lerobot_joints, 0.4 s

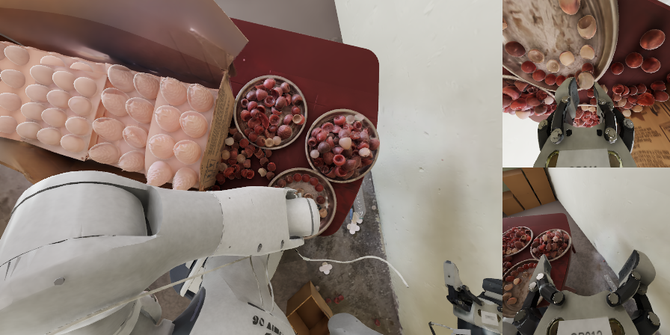R joints -80 -58 121 -130 -35 -8 79, 456 -350 297, 92 25 -29, 25 -97 -2, 126. L joints 147 76 -136 -109 38 -42 -17, 339 58 86, 1 -6 -100, -62 78 -6, 27. Camera 389 200 704, -3 -2 -100, 53 -85 0
{"right_j1.pos": -79.7, "right_j2.pos": -57.6, "right_j3.pos": 120.7, "right_j4.pos": -130.0, "right_j5.pos": -34.7, "right_j6.pos": -7.7, "right_j7.pos": 79.4, "right_grip.pos": 100, "left_j1.pos": 147.1, "left_j2.pos": 76.1, "left_j3.pos": -136.2, "left_j4.pos": -109.0, "left_j5.pos": 38.0, "left_j6.pos": -41.8, "left_j7.pos": -16.6, "left_grip.pos": 21}

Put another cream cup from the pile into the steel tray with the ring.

{"right_j1.pos": -79.7, "right_j2.pos": -57.6, "right_j3.pos": 120.7, "right_j4.pos": -130.0, "right_j5.pos": -34.7, "right_j6.pos": -7.7, "right_j7.pos": 79.4, "right_grip.pos": 100, "left_j1.pos": 147.2, "left_j2.pos": 81.0, "left_j3.pos": -136.1, "left_j4.pos": -104.8, "left_j5.pos": 48.5, "left_j6.pos": -45.4, "left_j7.pos": -3.9, "left_grip.pos": 17}
